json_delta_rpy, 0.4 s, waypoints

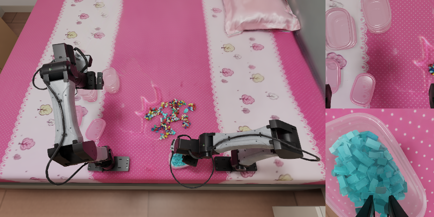R 28 -70 60, 6 20 -98, 94 -35 -1, 16. L 275 349 317, 47 -2 -88, 0 -100 2, 98. Camera -183 38 966, 46 1 -89, 0 -100 -1

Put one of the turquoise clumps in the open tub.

{"right": {"position": {"x": 4.2, "y": 2.7, "z": 3.9}, "rotation": {"roll": 1.8, "pitch": -1.4, "yaw": -0.8}, "grip": 0.00}, "left": {"position": {"x": 0.0, "y": 0.0, "z": 0.1}}}
